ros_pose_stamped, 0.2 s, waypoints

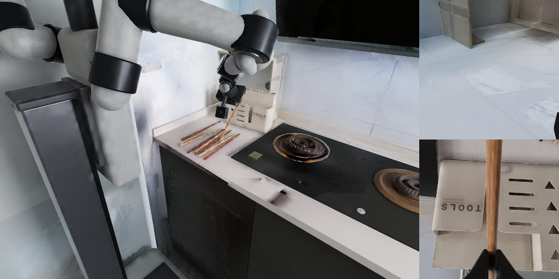R 486 -71 186, 66 13 -74, -23 97 -3, 4. L 401 156 502, 79 2 -61, -61 1 -79, 89. Camera -265 -654 557, 62 61 -49, 70 -72 -1
right_pose: {position: {x: 0.4862, y: -0.0714, z: 0.1857}, orientation: {x: -0.111, y: 0.926, z: 0.028, w: 0.360}}
right_gripper: {position: 0.0044}
left_pose: {position: {x: 0.4009, y: 0.1556, z: 0.5017}, orientation: {x: -0.634, y: 0.635, z: -0.304, w: 0.320}}
left_gripper: {position: 0.0891}

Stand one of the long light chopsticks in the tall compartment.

right_pose: {position: {x: 0.5744, y: -0.0716, z: 0.2815}, orientation: {x: -0.089, y: 0.825, z: 0.042, w: 0.557}}
right_gripper: {position: 0.0000}
